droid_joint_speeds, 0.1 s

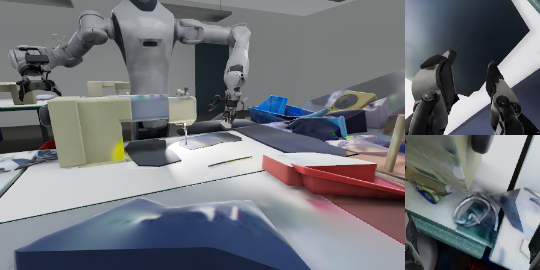R joints -147 -60 147 -122 -33 -42 30, 250 -442 231, 75 32 -59, 38 -93 -2, 121. L joints 9 -26 25 -96 124 -47 22, 295 346 47, -11 -8 -99, -62 78 1, 29. Camera 1241 -180 308, -89 36 -27, 38 93 0

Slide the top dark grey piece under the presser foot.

[0.00, 0.00, 0.00, 0.00, 0.00, 0.00, 0.00, 0.00, 0.41, 0.11, -0.45, -0.29, -1.24, -0.26, -1.30, 0.75]
